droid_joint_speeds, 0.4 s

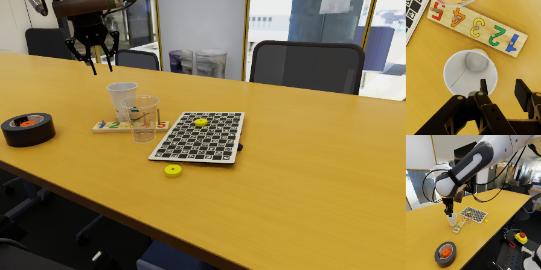R joints 11 14 8 -113 -12 129 -19, 592 170 164, 8 -10 -99, -69 71 -13, 40. Camera -6 -369 332, 83 34 -44, 37 -93 -1

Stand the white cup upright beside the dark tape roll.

[0.00, 0.00, 0.00, 0.00, 0.00, 0.00, 0.00, 0.55]
